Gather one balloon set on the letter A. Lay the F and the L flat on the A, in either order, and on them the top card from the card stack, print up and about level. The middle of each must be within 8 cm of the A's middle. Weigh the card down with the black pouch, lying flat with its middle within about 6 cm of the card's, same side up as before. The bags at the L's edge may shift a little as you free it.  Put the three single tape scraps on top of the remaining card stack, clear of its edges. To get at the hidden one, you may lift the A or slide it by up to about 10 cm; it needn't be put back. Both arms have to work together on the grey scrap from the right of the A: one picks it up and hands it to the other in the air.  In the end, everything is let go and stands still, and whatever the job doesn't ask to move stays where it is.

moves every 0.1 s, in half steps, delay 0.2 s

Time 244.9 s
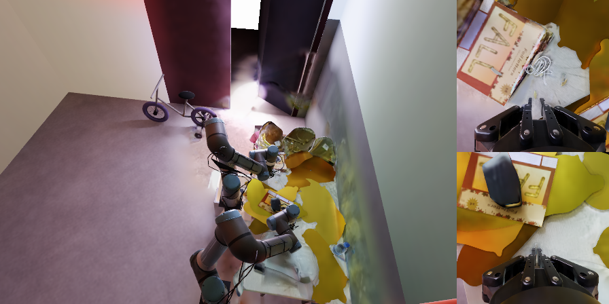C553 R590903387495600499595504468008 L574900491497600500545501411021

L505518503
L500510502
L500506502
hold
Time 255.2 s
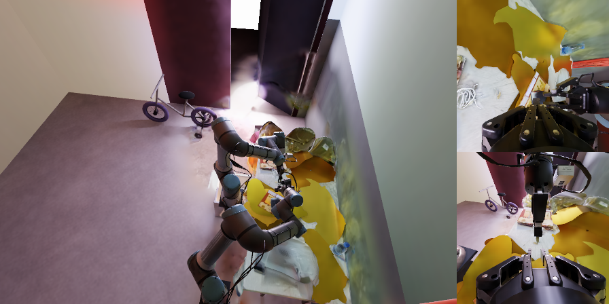C553 R594875454493574567600500510025 L594874468506572431506430428002

R455440313407500492500 L523546697540500505499
R463448348424498493500 L523548699540500505499
R471458381440498494500 L523548697540500505499
R480470422461498497500 L520550671535500504499
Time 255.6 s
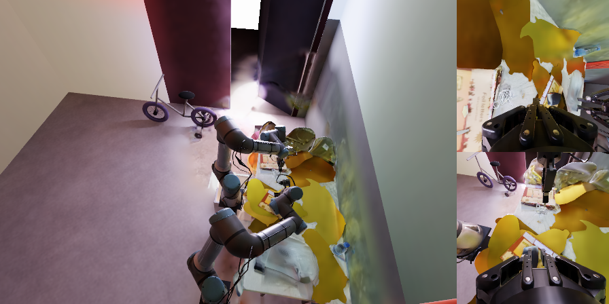C553 R590868433496592538600501509025 L597878488505581441507441420002

R488482453477498498500 L518550645529500503499
R494490477487500498500 L512558603521500502499
R498494488494500499500 L507566572513500502499
R499496496 L503564542508500501499
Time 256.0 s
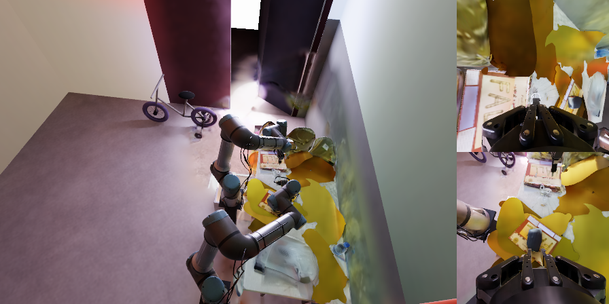C553 R587865422497598519600501509025 L600884509504589454508454412002

L502560524
L500544512
L497530505
L496518501
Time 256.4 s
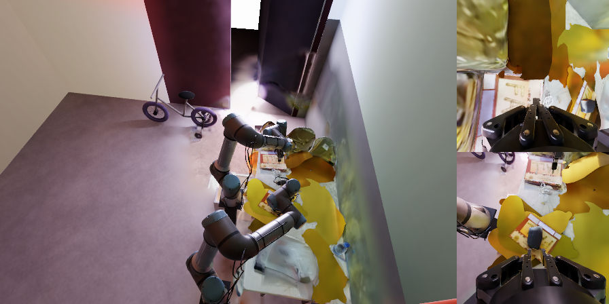C553 R586864420497598517600501509025 L601891516504591458508457410002

L496510501
L498506500
L498504500
hold
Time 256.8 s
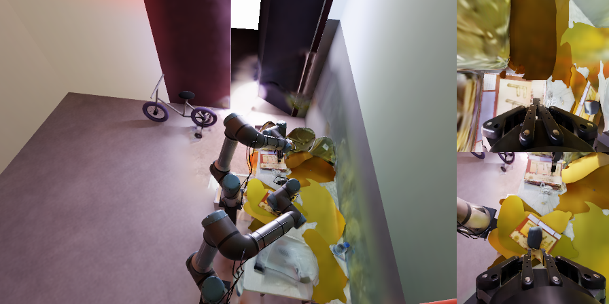C553 R586864421498598517600501509025 L601894517504591458508458410001

hold
hold
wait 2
L500498500500500500521
L500498500500500500521
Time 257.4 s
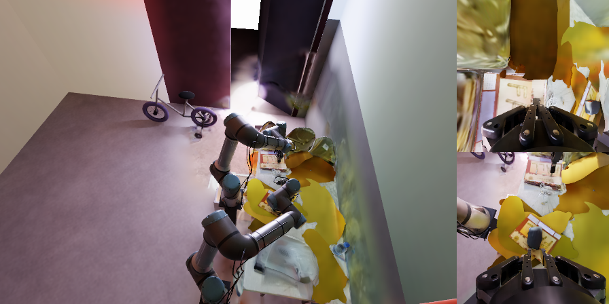C553 R586864421498598517600501509025 L600894517504591458508458410001

L500498500500500500521
L500498500500500500521
L499488508500500500506
L499478516
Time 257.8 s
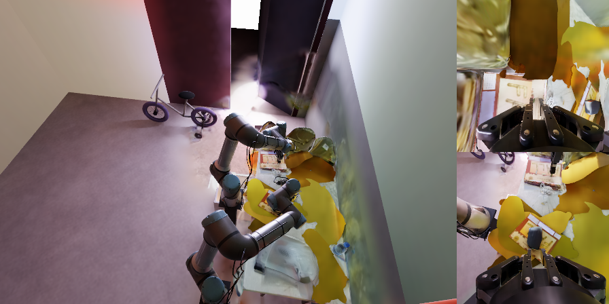C553 R586864421498598517600501509025 L600894517504591458508458410019

L478460524506500501500
L457444530512500500500
L418424529525500502500
L386410524535500502500
